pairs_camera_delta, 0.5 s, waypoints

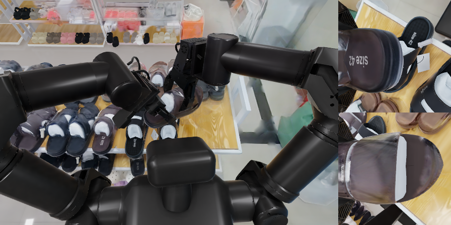R 17 -36 721, -25 63 73, 57 71 -41, 88. L -5 -5 744, 39 22 89, -56 -71 42, 89. Camera 845, 0 -51 -86

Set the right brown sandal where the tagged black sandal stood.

R: position x=+0 y=+0 z=-1 rotation rx=-0.1 ry=+0.0 rz=+0.1 grip=-28 | L: position x=-3 y=-2 z=-5 rotation rx=+0.2 ry=+0.2 rz=-0.2 grip=+14
